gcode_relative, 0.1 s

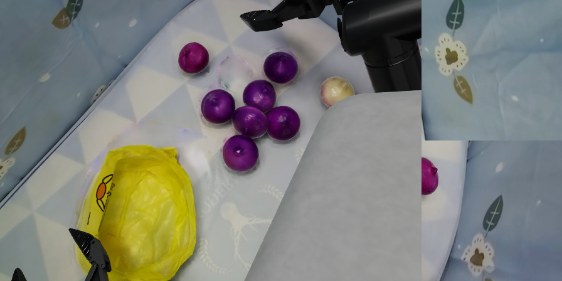R 449 -346 213, 74 25 -63, 29 -96 -3, 92. L 376 234 222, 95 -11 -30, -13 -99 -4, 92. Camera 170 56 871, 19 -20 -96, -73 -69 0

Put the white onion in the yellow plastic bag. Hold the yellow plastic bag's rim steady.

T1 G91 G1 X-13.8 Y-3.0 Z-5.1 A-0.3 B1.4 C1.0 S92.4
T2 G91 G1 X-2.3 Y-1.0 Z-2.3 A0.9 B0.6 C-0.4 S87.3
